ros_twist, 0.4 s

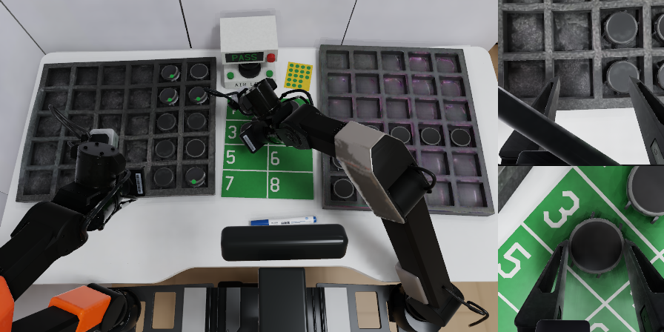R 387 24 21, 40 36 -84, 67 -74 -1, 46. L 259 272 124, 64 -1 -77, -1 -100 0, 59. Camera 9 25 790, 35 1 -94, -2 -100 -2

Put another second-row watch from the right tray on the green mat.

right_twist: {linear: {x: -0.001, y: -0.001, z: -0.007}, angular: {x: -0.01, y: 0.01, z: 0.00}}
right_gripper: {position: 0.056}
left_twist: {linear: {x: 0.000, y: 0.000, z: 0.000}, angular: {x: 0.00, y: 0.00, z: 0.00}}
left_gripper: {position: 0.060}
